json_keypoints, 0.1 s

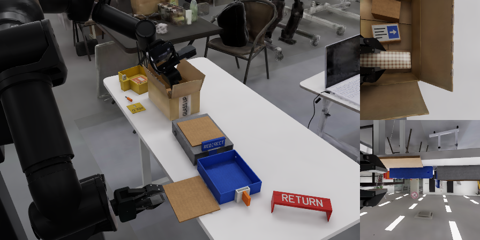R 259 -234 53, 100 -5 1, -1 0 100, 31. L 522 211 90, 34 2 -94, 6 -100 0, 22. Camera 39 -869 761, 34 75 -56, 91 -42 0
{"right": {"points": [139.2, -227.5, 51.7, 259.2, -233.6, 27.2, 258.9, -233.7, 77.9]}, "left": {"points": [481.1, 209.4, 203.2, 523.0, 190.5, 90.4, 520.6, 232.5, 90.3]}}

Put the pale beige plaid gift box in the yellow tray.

{"right": {"points": [139.1, -227.3, 51.8, 259.1, -233.4, 27.5, 258.7, -233.5, 77.7]}, "left": {"points": [481.7, 209.7, 205.5, 523.8, 193.1, 92.8, 521.7, 230.2, 92.7]}}
